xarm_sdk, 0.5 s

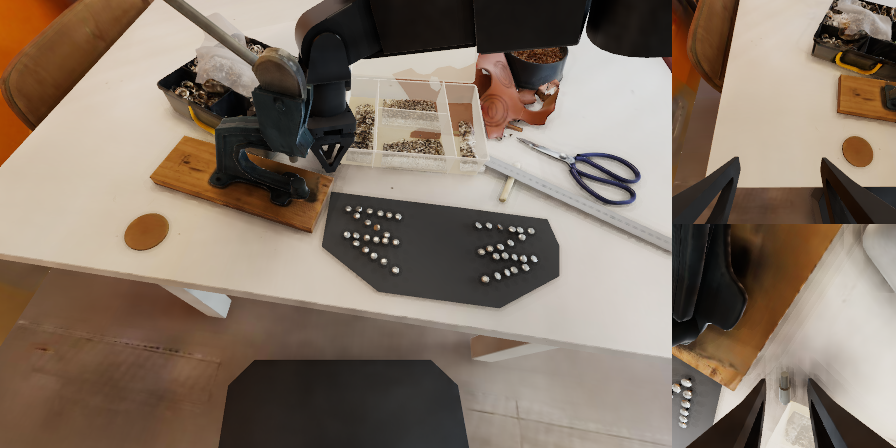R 549 34 15, -20 -3 -98, 96 21 -20, 32. L 410 450 179, 73 -13 -67, -17 -99 1, 64. Base. Camera 218 23 383, 50 0 -87, 0 -100 0
right.set_servo_cartesian([549.3, 33.8, 15.5, -168.5, -0.8, 102.5])
right.set_gripper_position(274)
left.set_servo_cartesian([409.5, 450.4, 179.3, 179.3, -47.6, -9.2])
left.set_gripper_position(545)
base.move(0.0, 0.0, 0.0)

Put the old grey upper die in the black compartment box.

right.set_servo_cartesian([550.8, 33.9, 13.0, -169.1, -0.2, 102.4])
right.set_gripper_position(152)
left.set_servo_cartesian([409.5, 450.4, 179.4, 179.3, -47.7, -9.0])
